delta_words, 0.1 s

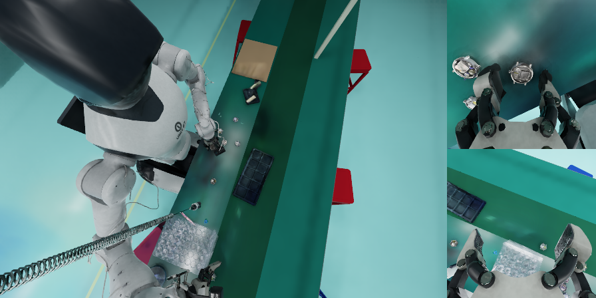R -9 649 -306, 80 60 2, 4 -3 -100, 120. L -82 995 317, 9 98 -15, -86 0 -50, 59. Camera 1010, -1 96 29, 100 1 0

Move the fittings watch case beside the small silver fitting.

L left 1 down 1 tipaway 0 close 2
